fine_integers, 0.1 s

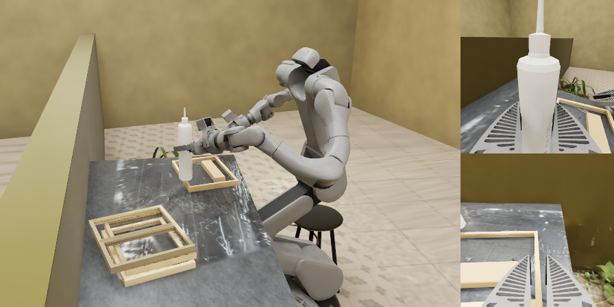R 341 -316 65, 86 -4 -50, -5 -100 0, 29. L 508 -59 177, 36 -87 -34, -93 -37 -1, 63. Camera 914 1629 780, -32 -88 -34, -94 34 0
34081,-31562,6494,26978,-610,15554,2906,50848,-5909,17713,17790,-12055,12590,6296

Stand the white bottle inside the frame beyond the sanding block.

34087,-31547,6504,26977,-602,15559,3084,48591,-9004,17609,17718,-12037,12501,2326
